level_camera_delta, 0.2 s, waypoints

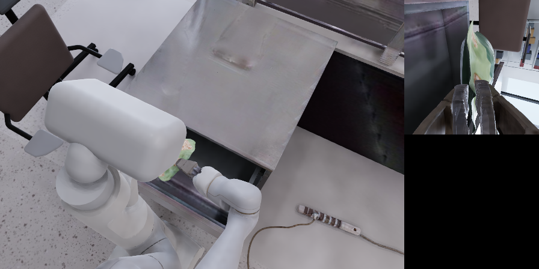R -69 964 345, -69 41 60, -33 -91 24, 6. Camera 970, 0 91 42, 100 0 0

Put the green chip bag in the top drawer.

R498536506496502499497
